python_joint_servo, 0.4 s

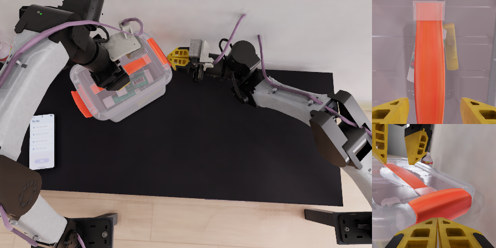R joints 42 158 114 49 -40 -8, 443 132 124, 15 99 7, 96 -17 20, 0. L joints -15 113 103 -70 11 42, 391 264 157, 11 -23 -97, -85 -53 3, 46. Camera 109 102 771, 23 -1 -97, -2 -100 0
right.servo_j([0.725, 2.753, 1.992, 0.851, -0.690, -0.147])
right.gripper.move(0.000)
left.servo_j([-0.262, 1.970, 1.792, -1.227, 0.190, 0.732])
left.gripper.move(0.046)

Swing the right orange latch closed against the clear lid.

right.servo_j([0.714, 2.748, 1.982, 0.829, -0.686, -0.144])
left.servo_j([-0.045, 1.631, 1.388, -1.026, 0.405, 0.910])
left.gripper.move(0.002)
